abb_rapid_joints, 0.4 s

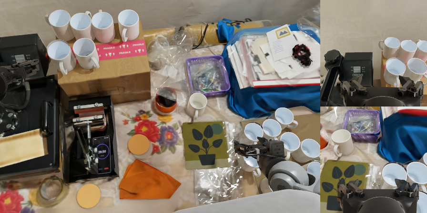R joints 23 -10 -100 135 90 -7 42, 349 -355 146, 61 -5 -79, -4 -100 4, 89. L joints 97 25 -70 -107 -127 32 -33, 604 332 463, 77 -4 -64, -6 -100 0, 89. Camera 110 17 1087, 42 -7 -91, -18 -98 0
T_ROB_R: MoveAbsJ [23.1,-9.9,-100.1,134.6,90.1,-7.5,41.8], vmax, fine, tool0;
T_ROB_R: g_MoveTo 88.8;
T_ROB_L: MoveAbsJ [96.7,24.9,-69.8,-106.6,-127.3,32.4,-33.0], vmax, fine, tool0;
T_ROB_L: g_MoveTo 88.6;

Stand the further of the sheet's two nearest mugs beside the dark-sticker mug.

T_ROB_R: MoveAbsJ [20.5,-22.3,-110.6,139.2,83.2,-0.8,41.9], vmax, fine, tool0;
T_ROB_R: g_MoveTo 89.4;
T_ROB_L: g_MoveTo 89.4;
